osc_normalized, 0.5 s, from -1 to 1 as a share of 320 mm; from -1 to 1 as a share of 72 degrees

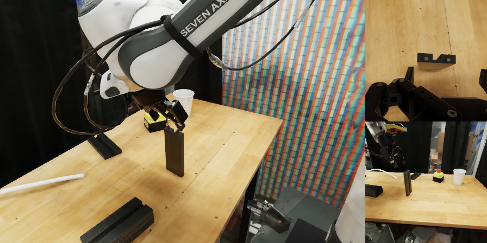R 471 36 190, -1 -49 -87, -100 -2 2, 88. Camera 66 455 508, 57 -67 -47, -76 -65 0

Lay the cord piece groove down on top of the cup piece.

[0.001, -0.001, -0.096, -0.122, -0.001, -0.003, -1.00]
